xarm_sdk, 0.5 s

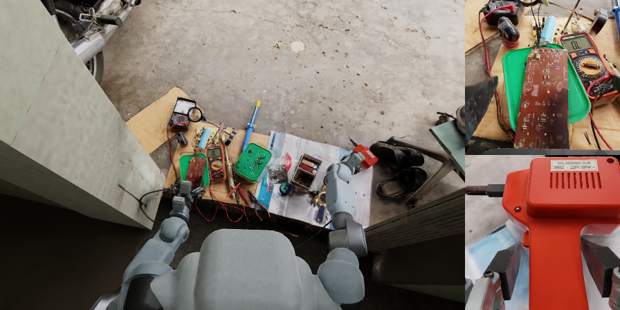R 592 -545 31, 47 -51 -72, -74 -68 0, 56. L 441 222 177, 84 -8 -53, -9 -100 0, 100. Camera 31 17 1516, 36 2 -93, 3 -100 -1
right.set_servo_cartesian([592.3, -545.3, 30.9, -179.8, -44.3, -47.7])
right.set_gripper_position(468)
left.set_servo_cartesian([441.5, 222.1, 177.1, 179.8, -57.8, -4.8])
left.set_gripper_position(842)

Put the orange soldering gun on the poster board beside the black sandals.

right.set_servo_cartesian([588.5, -542.6, 25.8, -180.3, -43.2, -46.8])
right.set_gripper_position(517)
left.set_servo_cartesian([441.6, 222.1, 177.2, 179.7, -57.7, -4.8])
left.set_gripper_position(849)
